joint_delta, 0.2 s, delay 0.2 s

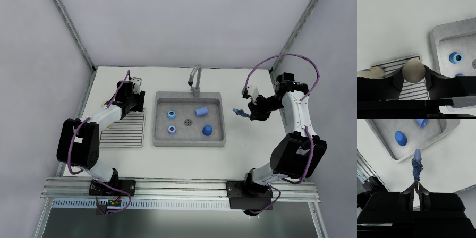R joints -14 87 78 -74 -32 -74, 285 -314 183, 24 48 -84, 89 -46 -1, 11. L joints -11 90 52 -4 -1 0, 401 231 100, 73 -13 -67, -18 -98 -2, 52. Camera -169 15 931, 50 0 -86, 1 -100 1

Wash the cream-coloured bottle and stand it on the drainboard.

R500500500500500500489 L506506495507498506459
